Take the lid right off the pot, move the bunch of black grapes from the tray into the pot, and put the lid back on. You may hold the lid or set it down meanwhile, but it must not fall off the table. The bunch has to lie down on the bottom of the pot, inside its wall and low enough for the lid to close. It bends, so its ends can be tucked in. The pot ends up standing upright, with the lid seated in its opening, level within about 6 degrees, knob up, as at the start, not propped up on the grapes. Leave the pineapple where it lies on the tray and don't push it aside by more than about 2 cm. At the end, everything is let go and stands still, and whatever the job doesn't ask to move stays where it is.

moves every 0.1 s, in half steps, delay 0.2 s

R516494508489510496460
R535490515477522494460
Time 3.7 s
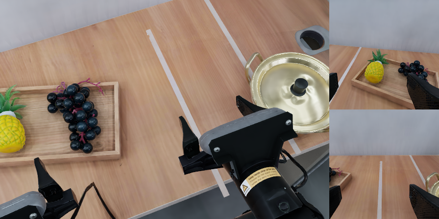C563 R521628315466535587592495538093 L447623289462527588591495541093

R548484522469530491474
R551482523467532490493
R553484524467532492500
R556486522467532492500
R558488523466532494500
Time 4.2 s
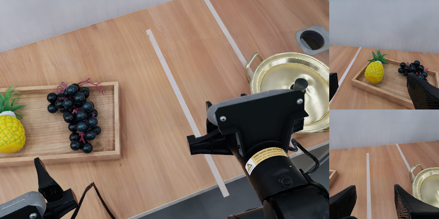C563 R528626318481551584597497523052 L447623289462527588591495541093

R558490523465532496500
R558492521464530500500
R556494521463530502500
R559496519463530502500
R560498517464530504500
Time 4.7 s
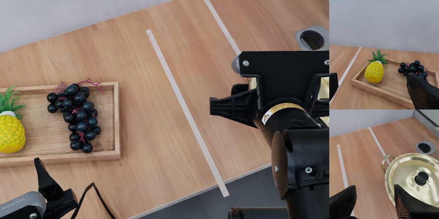C563 R540624323502571570600497500052 L447623289462527588591495541093

R563500514466530505500
R558502510471526504500
R548502509475522504500
R538502505479518505500
R531502503483514505500
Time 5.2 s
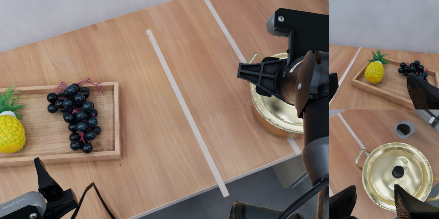C563 R550623326511585552598499481052 L447623289462527588591495541093

R527502501488512504500
R523502502489510502500
R520502503490508503500
R518500502490508503500
R520502503490508503500
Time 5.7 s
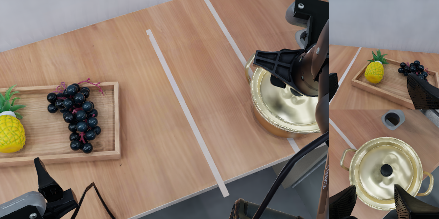C563 R557625327513591539596499471052 L447623289462527588591495541093

R514500503493506502500
R510500502
R506500500
R504498499
hold
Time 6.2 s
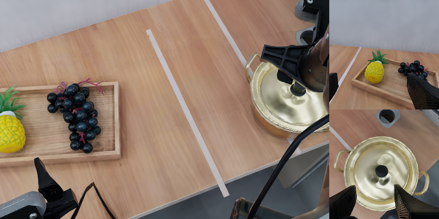C563 R559625328513593535595499468052 L447623289462527588591495541093

hold
hold
hold
hold
hold
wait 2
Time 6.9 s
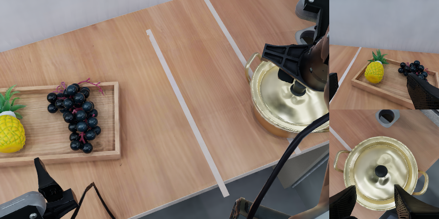C563 R559625328513593535595499467052 L447623289462527588591495541093

R509524516
R517546530500502500500
R519546530
R516546527
R511542523
R510540521
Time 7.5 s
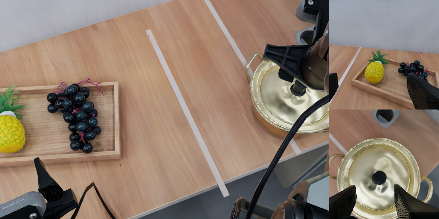C563 R561630331513593533594499466052 L447623289462527588591495541093

R507534515
R507528511
R504524508
R502522507
R501520504
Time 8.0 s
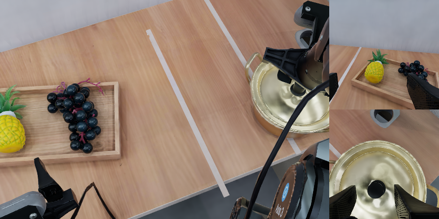C563 R563637335513593534594499465052 L447623289462527588591495541093

R501520504
R501522504
R501516503
R499510502
R500506500
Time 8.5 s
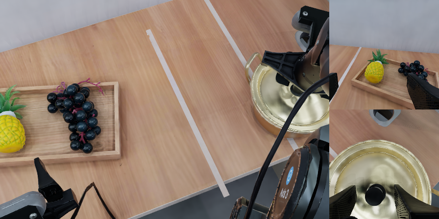C563 R564641336513593534594499465052 L447623289462527588591495541093

R498504499
R498504499
R498504499
R498504499
R498504499
R498504499
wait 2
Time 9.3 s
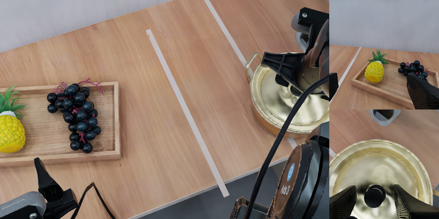C563 R564642336513593534594499465052 L447623289462527588591495541093

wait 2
R500500500500500500492
R500500500500502500492
R500500500500502500485
R500500500500502500485
R500500500500500500485
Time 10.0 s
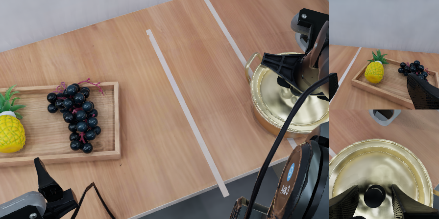C563 R564642336513593534594499466042 L447623289462527588591495541093

R500500500500500500485
R500500500500502500485
R500500500500502500486
R500500500500502500492
R500500500500500500492
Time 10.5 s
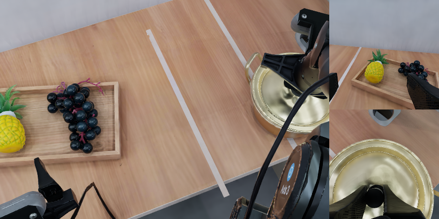C563 R564642336514593534594499465023 L447623289462527588591495541093

R494464500500488500492
R489428502500474500490
R459426506500466500490
R433438514503464503490
R432460511503472503490
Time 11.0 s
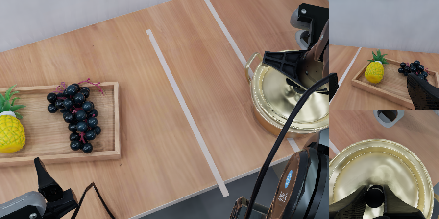C563 R563637336511593534597498474023 L447623289462527588591495541093

R425474513501474503490
R419482517501474503490
R415484518503474503490
R413486517504476501490
R413488517504476501490
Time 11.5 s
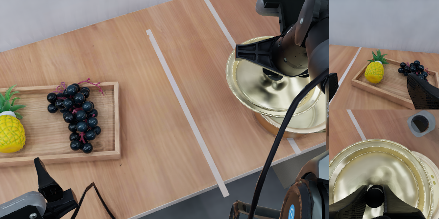C563 R549632338503594535600499496023 L447623289462527588591495541093

R415488518502476501490
R416488521502476501490
R413490522502474501490
R416490521502476501490
R416502521502474501490
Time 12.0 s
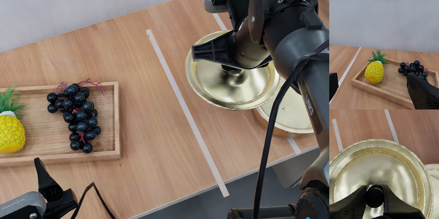C563 R531631341495594535599499516023 L447623289462527588591495541093

R418512521504472501490
R431514520504476501490
R450534516504486501490
R464554512503494503490
R473562509
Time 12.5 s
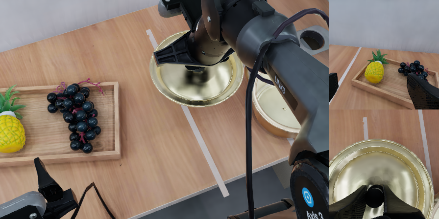C563 R517634344490594533594499533023 L447623289462527588591495541093

R485566505
R492560505
R496552505
R496542505
R496528505
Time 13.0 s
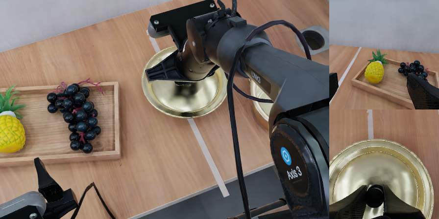C563 R512647345488594533593499536023 L447623289462527588591495541093

R496522505
R497518503
R497518503
R497516503
R497516503
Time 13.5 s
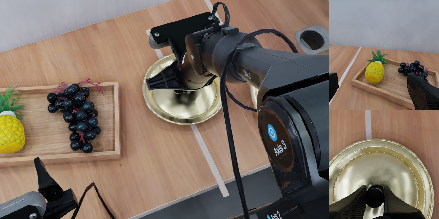C563 R512655345488594533593499536023 L447623289462527588591495541093

R497516501
R497516501
R497510501
R497504501
R496502499
